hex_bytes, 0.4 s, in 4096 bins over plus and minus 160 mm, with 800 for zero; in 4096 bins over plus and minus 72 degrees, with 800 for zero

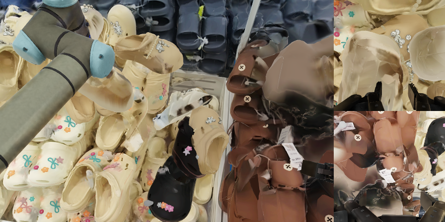R 343 599 216, 7 89 45, -98 -3 21, 88. L -255 732 632, -3 98 19, 3 -18 98, 46. Camera 1952, 0 85 52, 100 0 0

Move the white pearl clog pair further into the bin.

8008008008008008000007E980764F7FE80581A64E
